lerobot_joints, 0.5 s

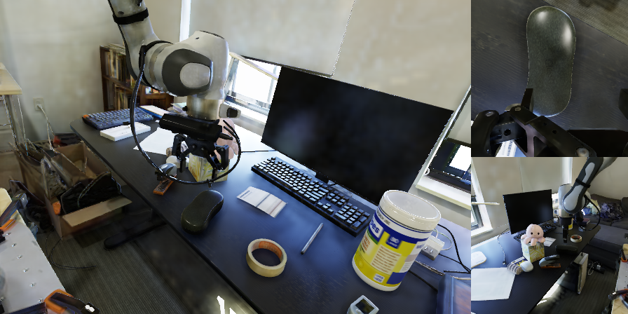R joints 3 11 -6 -142 1 153 -25, 473 -35 121, -1 -2 -100, -37 93 -1, 88. Camera 56 -452 466, 73 54 -42, 64 -75 16
{"j1.pos": 2.9, "j2.pos": 11.1, "j3.pos": -6.3, "j4.pos": -141.9, "j5.pos": 0.6, "j6.pos": 152.8, "j7.pos": -24.6, "grip.pos": 100}

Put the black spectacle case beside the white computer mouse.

{"j1.pos": 0.2, "j2.pos": 14.2, "j3.pos": -5.8, "j4.pos": -140.1, "j5.pos": 3.4, "j6.pos": 154.7, "j7.pos": -29.5, "grip.pos": 100}
